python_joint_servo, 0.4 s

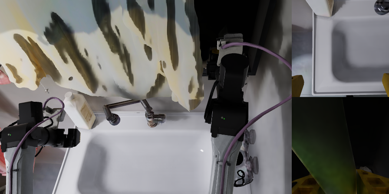R joints -8 91 122 -37 -7 -1, 436 -272 529, 99 -1 -11, -1 -100 0, 29. L joints 13 77 97 -83 5 10, 275 277 294, 45 1 -89, 2 -100 0, 94. Camera -100 -189 1035, 59 19 -79, 11 -98 -16
right.servo_j([-0.140, 1.582, 2.124, -0.653, -0.130, -0.018])
right.gripper.move(0.029)
left.servo_j([0.225, 1.348, 1.686, -1.449, 0.089, 0.181])
left.gripper.move(0.094)

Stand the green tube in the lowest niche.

right.servo_j([-0.119, 1.731, 2.279, -0.664, -0.103, -0.015])
right.gripper.move(0.024)
